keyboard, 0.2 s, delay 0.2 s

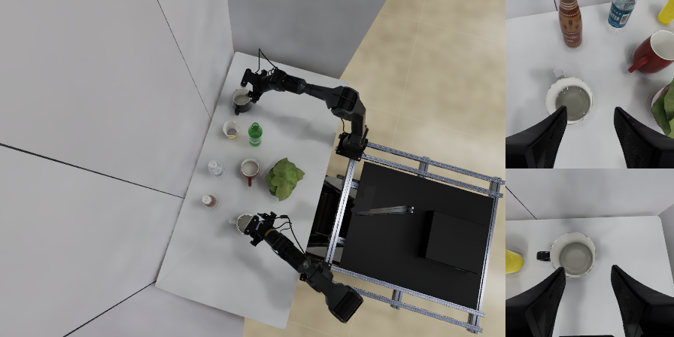R -16 1200 569, -49 83 24, 35 -6 94, 56. L 6 1200 -2, -41 84 36, 58 -7 81, 55. Camera 1351, -1 98 18, 100 1 0

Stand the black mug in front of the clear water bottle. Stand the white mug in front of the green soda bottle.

R> x1 L> x1
